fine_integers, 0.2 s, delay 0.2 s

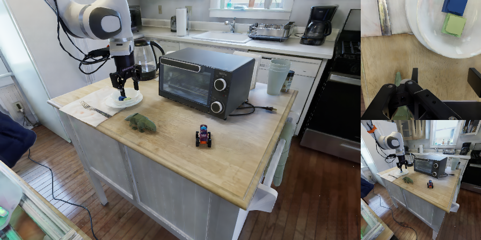R 532 23 93, -1 1 -100, 100 -7 -1, 70. Camera 30 -548 431, 70 45 -55, 53 -85 -2
53209,2268,9346,-22855,-21385,57,6962

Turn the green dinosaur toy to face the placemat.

49357,-2732,9296,-22834,-21554,-41,7952
